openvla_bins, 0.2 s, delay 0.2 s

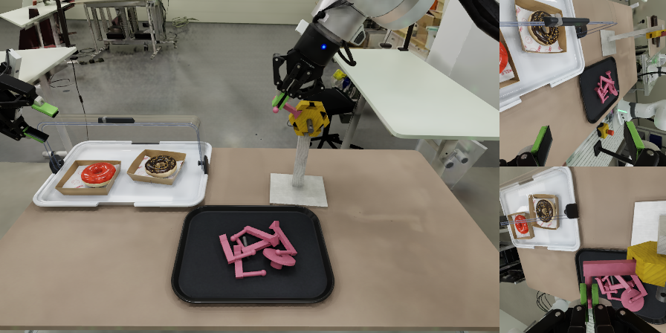R 64 -143 639, -50 67 55, 86 43 25, 8. L -428 -85 625, 80 45 39, 59 -55 -59, 88. Camera 581, 2 -79 -62

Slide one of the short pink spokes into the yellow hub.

128 128 128 128 128 128 0 128 128 128 128 128 128 255
